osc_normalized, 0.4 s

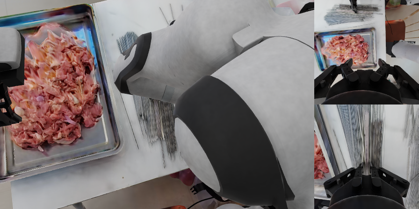R 420 -75 37, 0 20 -98, -3 -98 -20, 18. L 329 231 312, 0 -2 -100, -100 -3 0, 85. Camera 59 -33 845, 38 -5 -92, -13 -99 -1

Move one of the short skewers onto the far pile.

[-0.002, 0.000, -0.028, 0.000, 0.000, 0.000, 0.55, 0.000, 0.000, 0.000, 0.000, 0.000, 0.000, -1.00]
